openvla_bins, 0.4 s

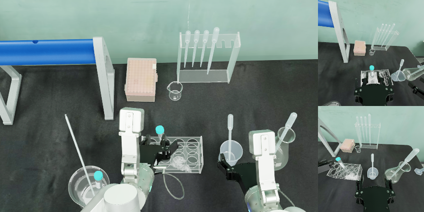R 183 118 895, -9 -43 90, 99 -11 5, 70. L -8 80 908, 22 -42 88, 97 -4 -25, 31. Camera 984, 0 -46 -89

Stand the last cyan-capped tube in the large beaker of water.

128 128 128 128 128 128 255 131 122 140 128 128 128 114
